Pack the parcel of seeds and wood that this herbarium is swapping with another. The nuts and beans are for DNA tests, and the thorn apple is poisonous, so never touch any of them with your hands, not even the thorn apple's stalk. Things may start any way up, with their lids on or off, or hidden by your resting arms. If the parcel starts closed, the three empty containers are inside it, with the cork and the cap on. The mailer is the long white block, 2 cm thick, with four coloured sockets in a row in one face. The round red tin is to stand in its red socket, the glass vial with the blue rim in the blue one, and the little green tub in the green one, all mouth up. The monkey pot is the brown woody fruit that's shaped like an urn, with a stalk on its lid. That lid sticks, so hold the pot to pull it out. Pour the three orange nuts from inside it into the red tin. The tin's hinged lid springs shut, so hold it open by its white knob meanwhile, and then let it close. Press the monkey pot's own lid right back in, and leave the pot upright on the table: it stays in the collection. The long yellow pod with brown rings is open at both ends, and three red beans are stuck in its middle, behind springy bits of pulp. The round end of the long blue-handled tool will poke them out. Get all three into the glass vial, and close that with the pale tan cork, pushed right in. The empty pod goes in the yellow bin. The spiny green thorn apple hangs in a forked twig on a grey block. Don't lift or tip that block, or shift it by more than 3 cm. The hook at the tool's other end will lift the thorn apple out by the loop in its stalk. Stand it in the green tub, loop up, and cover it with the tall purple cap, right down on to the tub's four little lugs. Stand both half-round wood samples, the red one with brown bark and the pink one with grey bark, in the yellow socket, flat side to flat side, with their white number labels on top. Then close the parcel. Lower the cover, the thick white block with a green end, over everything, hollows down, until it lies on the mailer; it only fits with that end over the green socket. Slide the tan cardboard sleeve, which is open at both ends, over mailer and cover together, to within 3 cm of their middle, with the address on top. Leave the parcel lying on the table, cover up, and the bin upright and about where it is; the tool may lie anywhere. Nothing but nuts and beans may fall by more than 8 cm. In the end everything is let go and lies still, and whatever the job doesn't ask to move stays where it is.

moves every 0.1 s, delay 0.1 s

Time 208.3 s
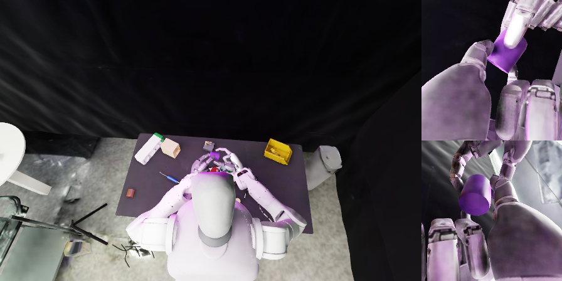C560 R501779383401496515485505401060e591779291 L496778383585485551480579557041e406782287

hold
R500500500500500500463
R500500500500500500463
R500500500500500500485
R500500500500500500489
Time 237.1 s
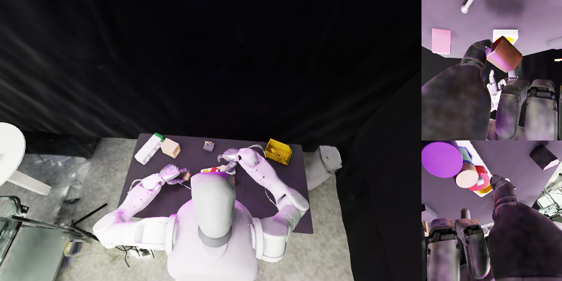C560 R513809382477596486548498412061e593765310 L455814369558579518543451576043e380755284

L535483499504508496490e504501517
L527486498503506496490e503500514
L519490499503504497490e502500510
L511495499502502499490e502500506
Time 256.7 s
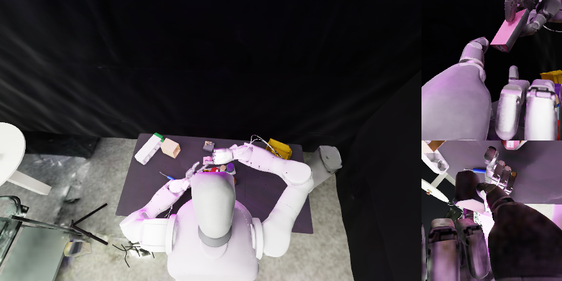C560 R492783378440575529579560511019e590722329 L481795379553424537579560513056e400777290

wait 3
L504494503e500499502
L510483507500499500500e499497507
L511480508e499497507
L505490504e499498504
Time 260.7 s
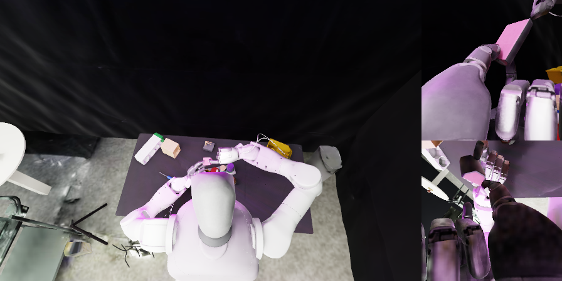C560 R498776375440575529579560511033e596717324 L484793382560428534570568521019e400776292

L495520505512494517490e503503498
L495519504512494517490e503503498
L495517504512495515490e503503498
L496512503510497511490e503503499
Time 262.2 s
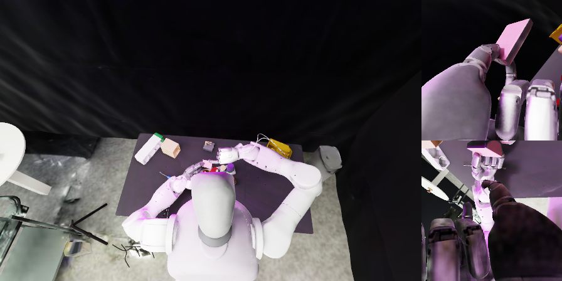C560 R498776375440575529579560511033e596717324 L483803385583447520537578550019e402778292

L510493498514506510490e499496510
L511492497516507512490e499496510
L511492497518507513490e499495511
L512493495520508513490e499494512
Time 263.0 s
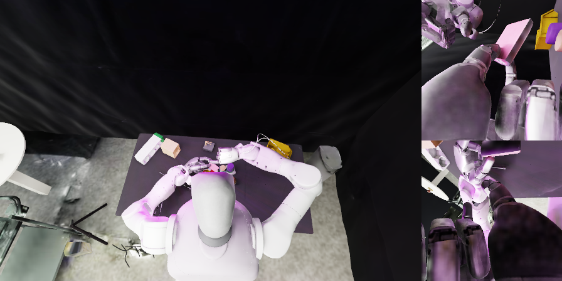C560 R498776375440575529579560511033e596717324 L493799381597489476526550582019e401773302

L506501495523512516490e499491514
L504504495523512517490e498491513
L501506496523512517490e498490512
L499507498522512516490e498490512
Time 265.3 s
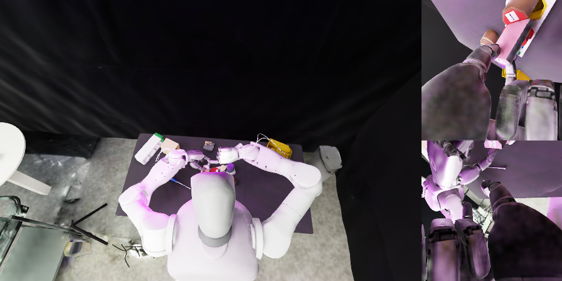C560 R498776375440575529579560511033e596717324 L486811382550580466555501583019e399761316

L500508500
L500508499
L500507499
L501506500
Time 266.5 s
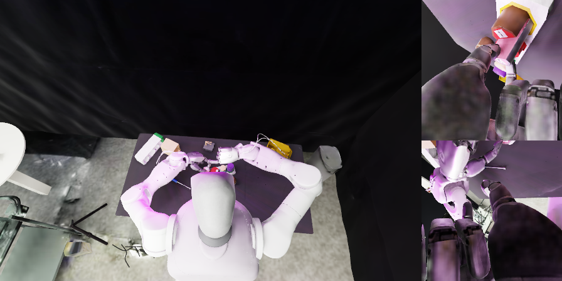C560 R498776375440575529579560511033e596717324 L486818382550580466555501584019e401762317

L500504499
L500505499
L500505500
L500504500
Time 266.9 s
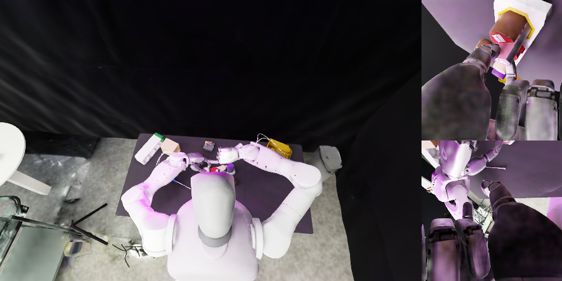C560 R498776375440575529579560511033e596717324 L486820382550580466555501584019e401762317

L501504500
L501503499
Le499496503
Le499495503
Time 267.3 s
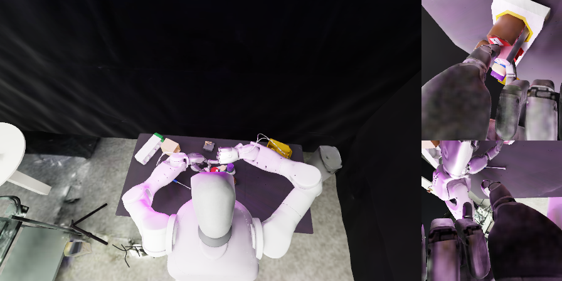C560 R498776375440575529579560511033e596717324 L486821381550580466555501584019e402763317

hold
hold
hold
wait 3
L499500500500500500540
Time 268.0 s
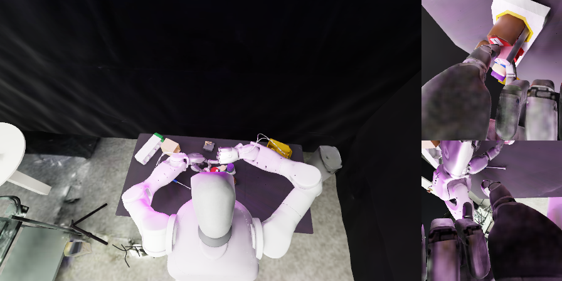C560 R498776375440575529579560511033e596717324 L486821381550580466555501583019e402762318

L499500500500500500540
L500500500500500500540
L500499500500500500539
L500489501500500500529
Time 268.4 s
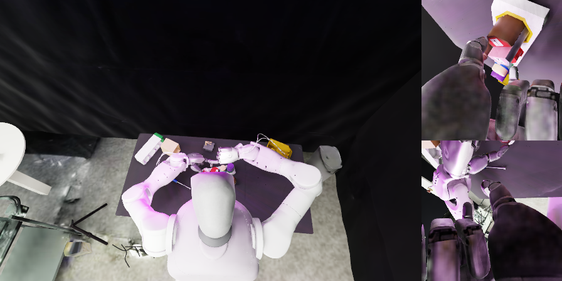C560 R498776375440575529579560511033e596717324 L486822381550580466555501584068e401761318

L500478501500500500511
L500485501
L500497501
L500500500
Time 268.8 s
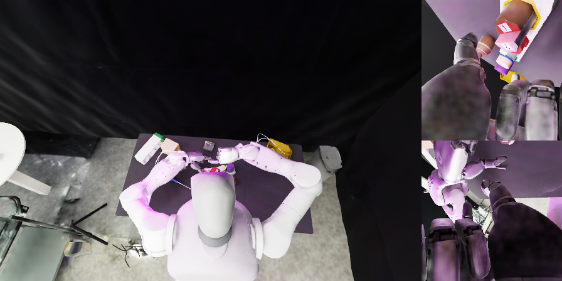C560 R498776375440575529579560511033e596717324 L486816382550580466555501584087e400760318

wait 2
L499499504500499500500e501501500
L497496514502495500500e502502499
L493492528504490501500e502504498
L487489541506485502500e504506498
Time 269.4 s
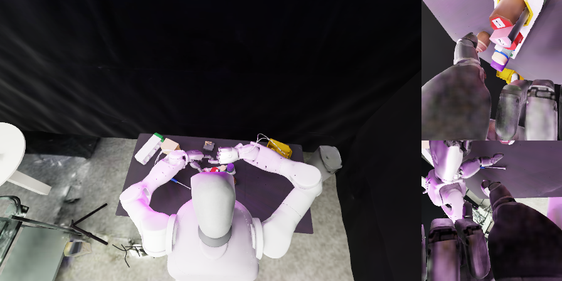C560 R498776375440575529579560511033e596717324 L485815386552580471550499586087e400761318

L479485551506480503500e505508497
L468483556506475503500e505510495
L456482558506472502500e505511494
L443484557504469502500e506511493
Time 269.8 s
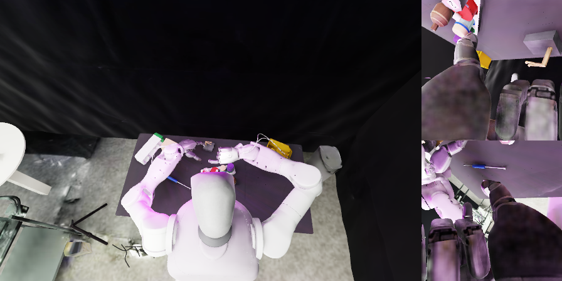C560 R498776375440575529579560511033e596717324 L473808409554584496519492598087e402764316

L431487551502467502500e506512493
L420491542501465502500e506512491
L413497531499464501500e506512491
L409503518497465501500e505511491
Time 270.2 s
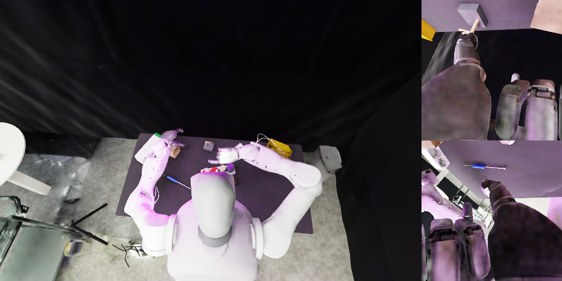C560 R498776375440575529579560511033e596717324 L441802429545586525469489595087e405769313

L411508505495467501500e505510491
L416512495494470500500e505509491
L427514488494474499500e504508492
L440514484495479499500e503507493
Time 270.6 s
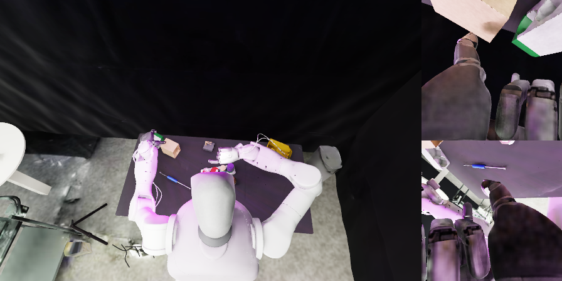C560 R498776375440575529579560511033e596717324 L404806430530588537429495570087e407773309

L456512485496484500500e502505494
L475508490497491500500e501503497
L492503497499497500500e501501500
hold
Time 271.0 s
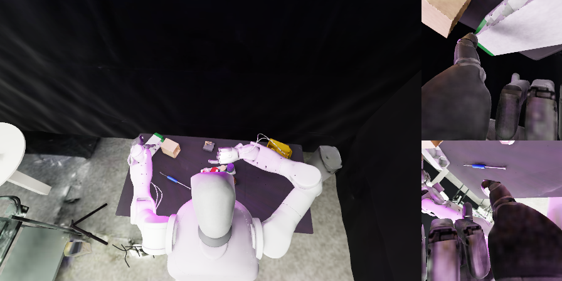C560 R498776375440575529579560511033e596717324 L388810425523590537417498555087e407775307

hold
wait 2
L500513500e500499501
L500537500e499499501
L500541498e499498502
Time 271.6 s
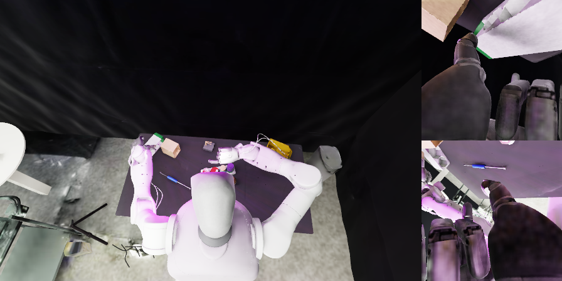C560 R498776375440575529579560511033e596717324 L388818425523590537416498555087e407775307

L499520498e500499501
L499503500
hold
hold
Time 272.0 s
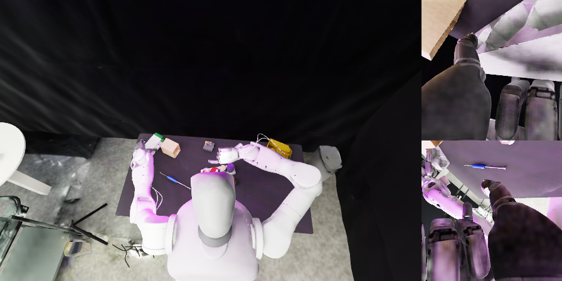C560 R498776375440575529579560511033e596717324 L388823424523590537416498555087e407775307

hold
L501500500500500500461
L500500500500500500461
L500500500500500500485
L500500500500500500489
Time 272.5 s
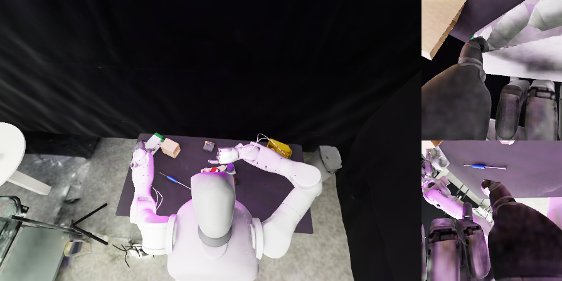C560 R498776375440575529579560511034e596717324 L388823424523590537416498555065e407775307

L500500500500500500489
L500500500500500500489
L500486500
L500472500
L499467500
L500469500
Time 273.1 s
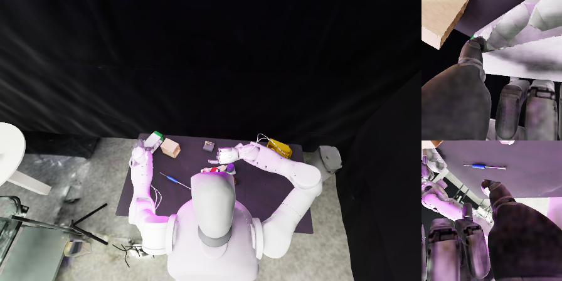C560 R498776375440575529579560511034e596717324 L388815424523590537416498555065e406774307

L499482500e503501501
L499495500e505503501
L502501500
hold
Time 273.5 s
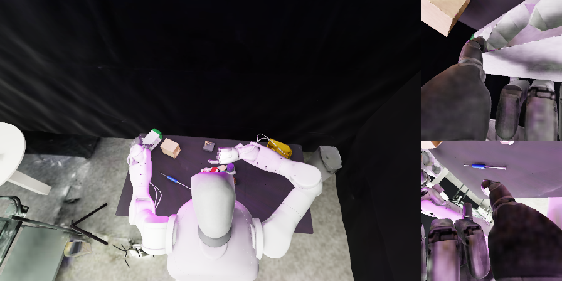C560 R498776375440575529579560511034e597717324 L388809424523590537416498555065e406775306

hold
hold
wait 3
L502495503501502501490e499499501
L509483511506507504490e495496502
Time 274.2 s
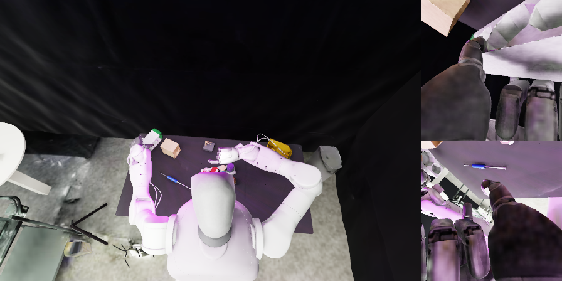C560 R498776375440575529579560511034e597717324 L388809424523590537417498555065e406774306

L520466519511513509490e489491502
L532454523515520513490e484487502
L545448521518526516490e481483502
L557450512519532518490e479481501
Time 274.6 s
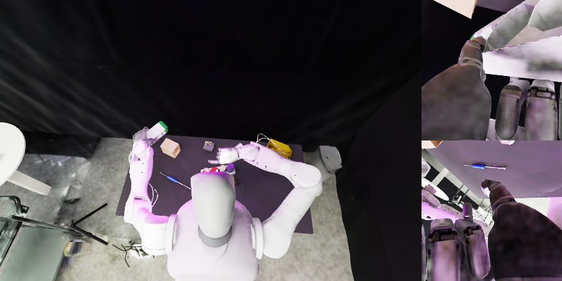C560 R498776375440575529579560511034e597717324 L402790434520584550439471574065e400769307

L568459500518537520490e477478499
L573473485515539520490e476475498
L572489469512540520490e477474496
L564505455509540520490e478475494
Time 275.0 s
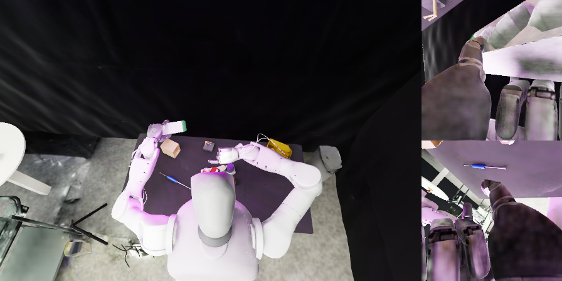C560 R498776375440575529579560511034e597717324 L430779430526579556492444583065e392761307

L553518445505539518490e480476493
L540526439503536516490e482477492
L526528440501531514490e485479491
L515526446499525511490e488482492
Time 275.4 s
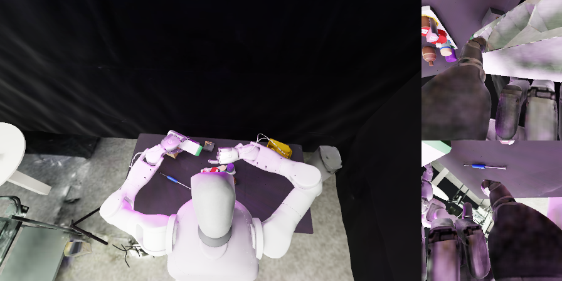C560 R498776375440575529579560511034e597717324 L452787406534583543551445566065e384751304

L508519459499518508490e491487494
L503511476499511505490e495493496
L500503491500504501490e498497498
hold
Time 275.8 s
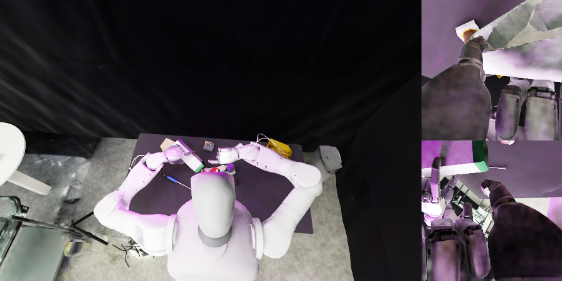C560 R498776375440575529579560511034e597717324 L456794392535587534570452552065e381746301

hold
hold
hold
R500499500500500500540
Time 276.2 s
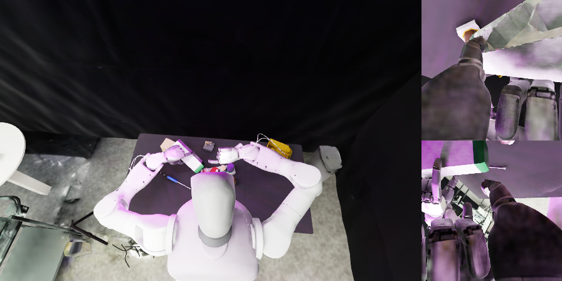C560 R498776375440575529579560511034e597717324 L455794391535587534570451552065e380746301

R500499500500500500540
R500500500500500500531
R500500500500500500514
R500500500500500500507
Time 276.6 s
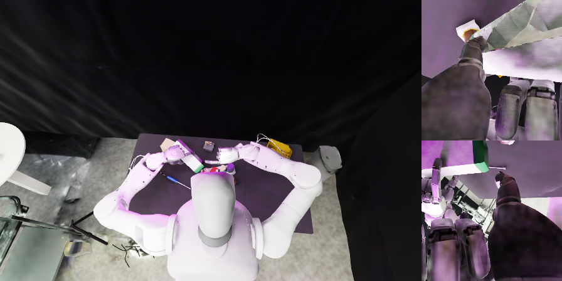C560 R498776375440575529580560511080e597717324 L455794392535587534570451552065e380746301

hold
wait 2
R499499501499501501500e500500500
R496497505497503502500e499502501
R493494511494507504500e497504503
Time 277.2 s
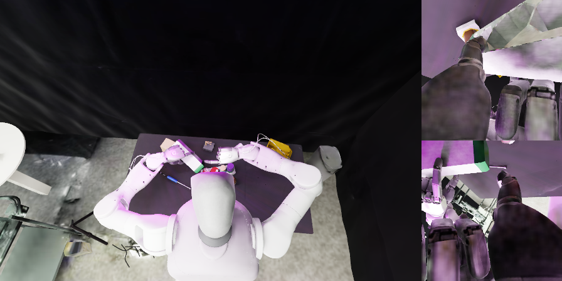C560 R498775376440574529579560510083e596717325 L455794392535587534570451552065e380746301

R490491516492511507500e497505503
R488490520489514509500e496507504
R488490524486516510500e494509505
R488490528483519511500e493510506
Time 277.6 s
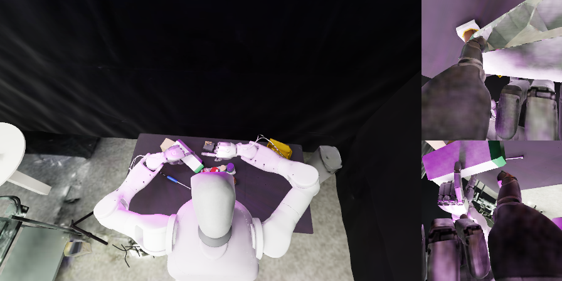C560 R493771383437572529572568486083e595720326 L455794392535587534570451552065e380746301

R489492531481521511500e492511506
R491496533478521512500e491513507
R494500533476522512500e491515506
R496505532473522512500e491516506
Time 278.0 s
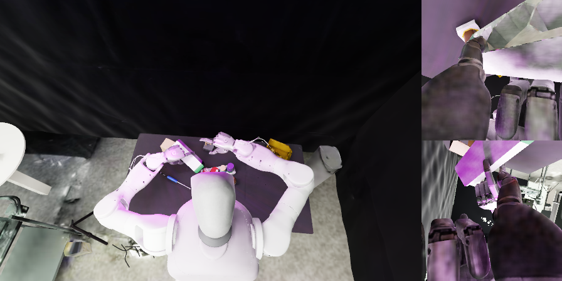C560 R489768397434570527549568445083e591725329 L455794392535587534570451552065e380746301

R498511528471521512500e490516506
R498517524469520511500e490517505
R497522518467519511500e489518504
R496526511466517510500e489518504
